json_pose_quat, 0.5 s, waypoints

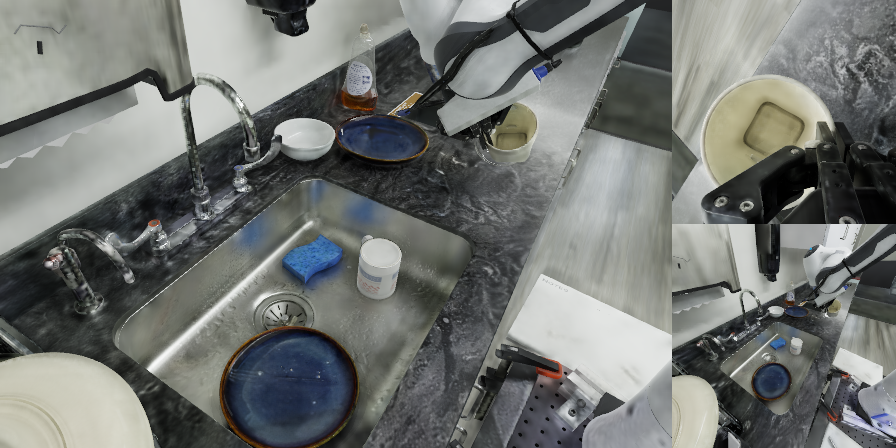R 395 -277 169, -27 -49 -83, 64 55 -54, 7. Camera 202 447 554, 43 -62 -65, -79 -60 5
{"arm": {"position": [0.395, -0.277, 0.169], "rotation": [0.031, -0.373, -0.881, 0.291], "gripper": 0.007}}

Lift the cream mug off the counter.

{"arm": {"position": [0.482, -0.246, 0.087], "rotation": [-0.197, -0.511, -0.715, 0.435], "gripper": 0.000}}
